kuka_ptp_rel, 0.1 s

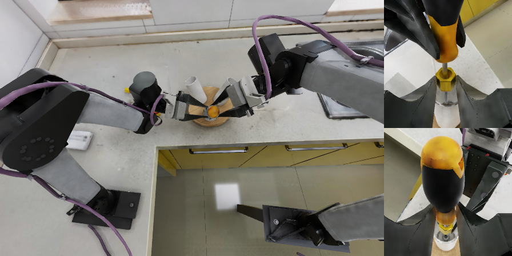R joints 27 103 81 -55 -71 -104, 264 -6 179, -36 87 -33, 76 48 43, 24. L joints -25 110 41 66 72 31, 294 2 127, -12 -99 -1, -87 11 -48, 25. Camera 47 9 555, 40 8 -91, 10 -99 -5

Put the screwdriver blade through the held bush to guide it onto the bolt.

R: PTP_REL {A1 -0.03, A2 0.12, A3 0.02, A4 -0.06, A5 -0.01, A6 -0.11}
R: GRIP(0.0)
L: GRIP(0.0)
